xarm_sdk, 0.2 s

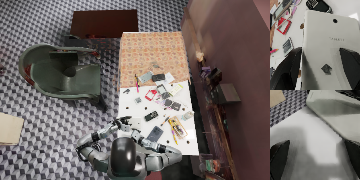R 175 -3 14, 47 74 -48, 79 -60 -14, 75. L 260 -12 73, 36 -77 -53, -81 3 -59, 53. Camera 70 -33 1122, 39 -1 -92, -1 -100 1
right.set_servo_cartesian([174.6, -3.5, 13.8, -164.1, -60.0, 39.1])
right.set_gripper_position(777)
left.set_servo_cartesian([259.5, -12.3, 73.2, -132.4, -37.6, -126.0])
left.set_gripper_position(554)

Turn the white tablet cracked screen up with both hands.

right.set_servo_cartesian([182.2, -7.7, 11.7, -166.7, -59.7, 40.0])
right.set_gripper_position(793)
left.set_servo_cartesian([242.0, -13.6, 73.3, -124.6, -32.2, -132.0])
left.set_gripper_position(543)
